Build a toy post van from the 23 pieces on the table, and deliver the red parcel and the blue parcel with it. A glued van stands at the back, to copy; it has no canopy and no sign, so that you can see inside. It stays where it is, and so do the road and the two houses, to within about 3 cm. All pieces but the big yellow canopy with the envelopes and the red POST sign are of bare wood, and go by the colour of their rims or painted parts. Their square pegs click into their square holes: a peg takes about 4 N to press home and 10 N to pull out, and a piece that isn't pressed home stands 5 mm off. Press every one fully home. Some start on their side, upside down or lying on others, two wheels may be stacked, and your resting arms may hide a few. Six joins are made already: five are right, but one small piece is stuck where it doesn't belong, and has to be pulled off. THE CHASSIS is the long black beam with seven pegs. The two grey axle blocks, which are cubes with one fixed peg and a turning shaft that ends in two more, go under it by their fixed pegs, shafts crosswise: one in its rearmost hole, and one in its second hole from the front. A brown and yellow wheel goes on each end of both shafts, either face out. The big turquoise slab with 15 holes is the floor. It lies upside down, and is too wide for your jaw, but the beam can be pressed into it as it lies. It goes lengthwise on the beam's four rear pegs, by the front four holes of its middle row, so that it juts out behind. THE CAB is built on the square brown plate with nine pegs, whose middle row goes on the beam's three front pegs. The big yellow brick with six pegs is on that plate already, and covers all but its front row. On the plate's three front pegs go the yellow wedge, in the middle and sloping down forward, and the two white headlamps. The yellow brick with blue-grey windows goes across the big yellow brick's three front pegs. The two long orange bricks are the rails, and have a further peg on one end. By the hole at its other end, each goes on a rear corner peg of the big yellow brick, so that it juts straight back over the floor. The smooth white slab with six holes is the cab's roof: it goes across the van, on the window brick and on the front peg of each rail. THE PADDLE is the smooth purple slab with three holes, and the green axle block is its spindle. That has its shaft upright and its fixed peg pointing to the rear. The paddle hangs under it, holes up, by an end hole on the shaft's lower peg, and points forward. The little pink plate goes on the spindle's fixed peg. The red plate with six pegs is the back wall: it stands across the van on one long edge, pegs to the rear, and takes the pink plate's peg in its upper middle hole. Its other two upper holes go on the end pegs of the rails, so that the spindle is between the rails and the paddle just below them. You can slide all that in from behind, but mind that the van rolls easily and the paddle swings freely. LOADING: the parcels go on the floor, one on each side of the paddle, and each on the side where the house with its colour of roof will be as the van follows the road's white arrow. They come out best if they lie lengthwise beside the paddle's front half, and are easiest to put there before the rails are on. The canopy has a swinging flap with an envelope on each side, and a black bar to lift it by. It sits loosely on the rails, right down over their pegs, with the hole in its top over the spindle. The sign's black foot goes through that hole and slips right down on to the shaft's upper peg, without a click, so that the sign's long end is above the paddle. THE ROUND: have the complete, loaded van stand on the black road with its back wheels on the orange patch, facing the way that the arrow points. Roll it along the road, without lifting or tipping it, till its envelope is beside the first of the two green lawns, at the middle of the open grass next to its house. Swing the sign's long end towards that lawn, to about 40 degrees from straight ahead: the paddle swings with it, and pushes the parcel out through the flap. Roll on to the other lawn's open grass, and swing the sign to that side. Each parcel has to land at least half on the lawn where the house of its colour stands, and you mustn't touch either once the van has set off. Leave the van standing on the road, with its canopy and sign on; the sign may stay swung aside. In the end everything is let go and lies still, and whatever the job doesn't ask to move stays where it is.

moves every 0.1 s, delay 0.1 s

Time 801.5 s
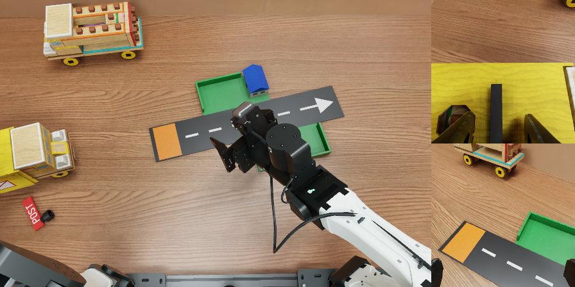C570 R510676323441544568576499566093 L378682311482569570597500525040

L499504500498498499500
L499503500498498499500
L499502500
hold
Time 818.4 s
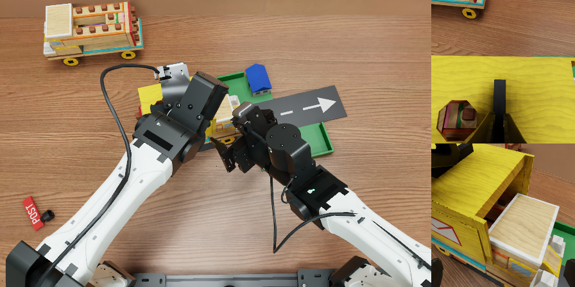C570 R510676323441544568576499566093 L483668334481571568597501525009

L502501500
L502501500
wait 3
L502501500
L502501500
L502501500
L501502499
L500502498499500499491
L501503497
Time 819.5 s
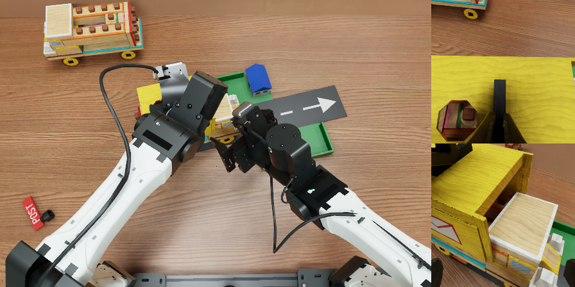C570 R510676323441544568576499566093 L482668335481571568597501526009

L501504496
L502505494498500499491
L502507493
L502508492497500499491
L503509490496501500491
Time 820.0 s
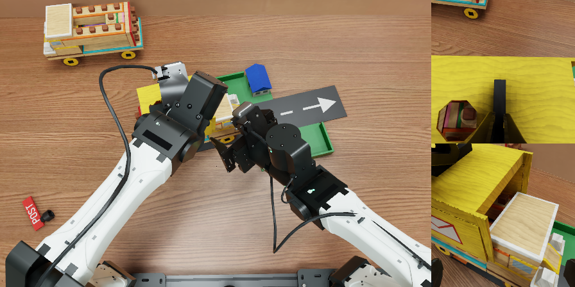C570 R510676323441544568576499566093 L482668335481571568596499527009

L503509489496501500491
L503509489495502500491
L504509490495503501492
L504509490496503501492
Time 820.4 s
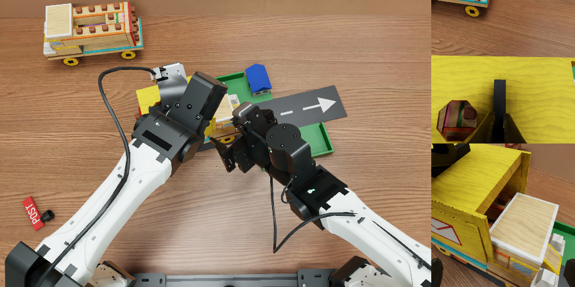C570 R510676323441544568576499566093 L482668334481572567596499528009

L504508491496503501492
L504508492496503501491
L503508493497503501491
L502507495498502501492
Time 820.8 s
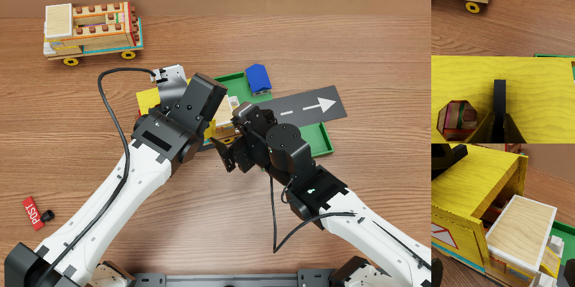C570 R510676323441544568576499566093 L482669333482573566596499528009

L501506496
L500507497
L499506498
L499506498
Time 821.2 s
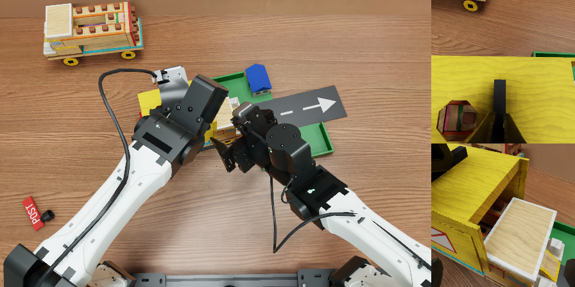C570 R510676323441544568576499566093 L483669332482573566596499527009

L500506498
L500504499
L501503500
L501502500
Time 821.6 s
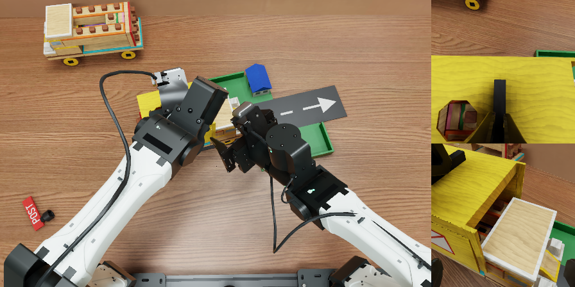C570 R510676323441544568576499566093 L482670332482573566596500527009

L501502500
L501502500
L501502500
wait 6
L498502500
L496503501
L495505501498500500491
L496505500
L496508501
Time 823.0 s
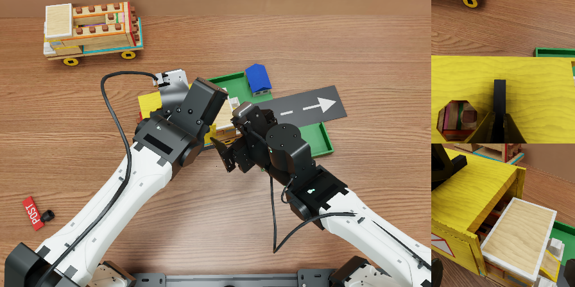C570 R510676323441544568576499566093 L482671332482574565597500526009

L496511501
L496512501
L496512501
L496509501
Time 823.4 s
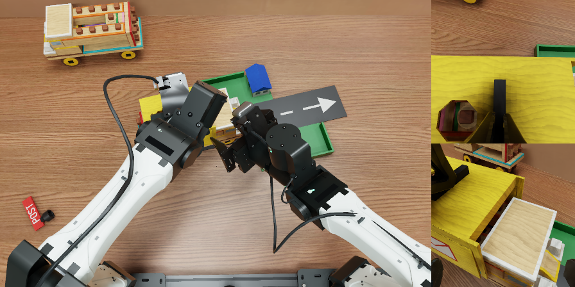C570 R510676323441544568576499566093 L483675332483574565597500526009

L496508501
L496508501
L496509501
L496509501
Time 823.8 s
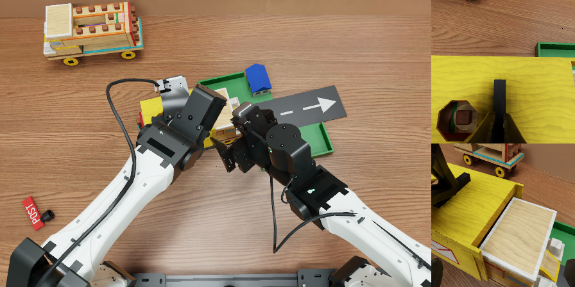C570 R510676323441544568576499566093 L483678332483574565597500526009

L496508501
L496507501
L496506502
L496505501
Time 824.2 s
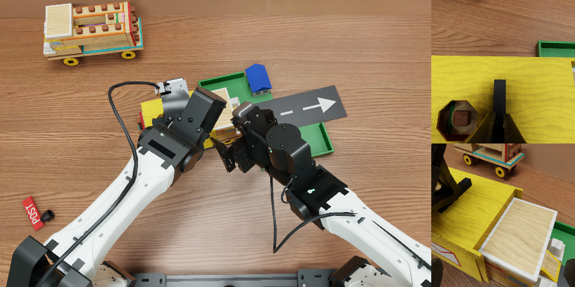C570 R510676323441544568576499566093 L483679332483574565597499526009

L496505501
L496504500
L496504500
L496504500
L497503501
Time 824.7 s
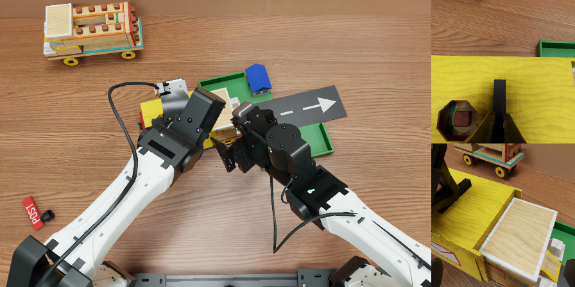C570 R510676323441544568576499566093 L482680332483574565596499526009

L498502501
hold
hold
hold
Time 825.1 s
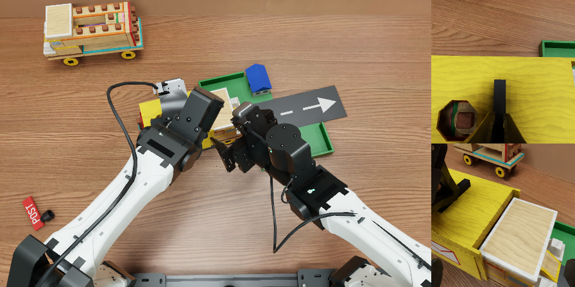C570 R510676323441544568576499566093 L481680332482574565596500527009

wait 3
L500501500
L500503500
L500505500501501499491
L500506500
L499507499
L499510499
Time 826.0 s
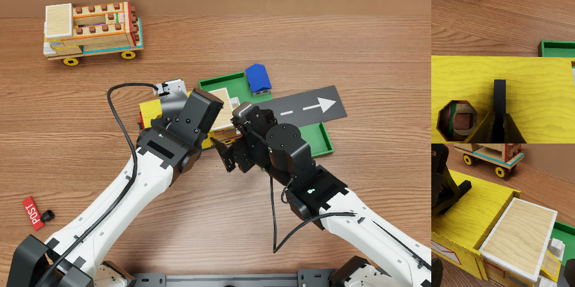C570 R510676323441544568575499566093 L482681332483574566597499526009

L500511499
L500513499
L500512499
L499512499
